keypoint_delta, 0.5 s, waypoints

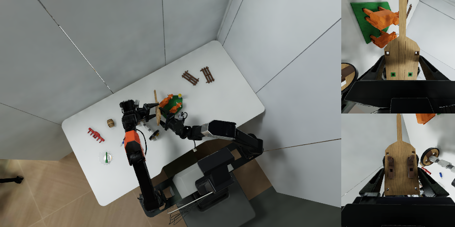R -64 1291 288, -74 26 62, -17 82 -54, 80. L -81 1306 318, 83 41 39, 16 -84 53, 80. Camera 1462, 0 98 22, 100 0 0

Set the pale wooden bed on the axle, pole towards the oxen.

R500500500503487508496510492 L501500499494533479506466521
